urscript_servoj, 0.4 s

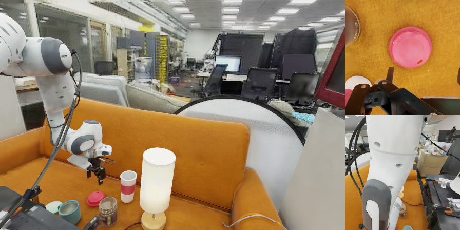R joints 31 67 -5 -104 31 167 3, 494 213 128, -5 3 -100, 12 99 2, 88. Camera -42 -433 800, 87 35 -34, 40 -92 6
servoj([0.5406, 1.1703, -0.0797, -1.8160, 0.5487, 2.9153, 0.0513])
rq_move(0)

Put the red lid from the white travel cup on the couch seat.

servoj([0.5693, 1.0465, -0.1047, -1.9520, 0.5363, 2.9037, 0.0455])
